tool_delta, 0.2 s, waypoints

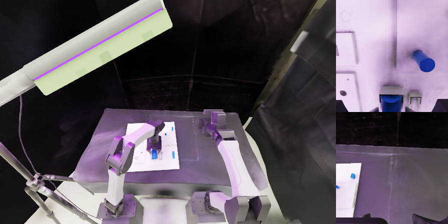R 231 657 445, -2 66 75, 100 1 2, 74. L -82 842 395, -3 100 3, 100 3 6, 45. Camera 882, 1 74 68, 100 -1 0

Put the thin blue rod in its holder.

R500500500 L500502455497505500499
